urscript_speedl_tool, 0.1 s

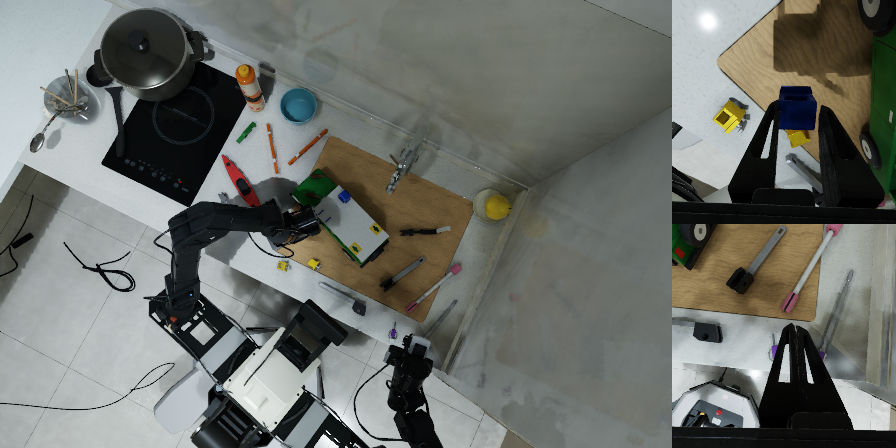R 197 1257 -91, 25 70 66, 93 0 -36, 0. L -115 1365 186, 8 99 9, 89 -11 44, 24. Camera 1458, 1 99 16, 100 -1 0

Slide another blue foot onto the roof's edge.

speedl(in_tool([0.000, 0.000, 0.000, 0.00, 0.00, 0.00]), a=5) # right
rq_move(255) # right
speedl(in_tool([0.001, 0.039, -0.038, -0.01, 0.07, 0.67]), a=5) # left
rq_move(255) # left
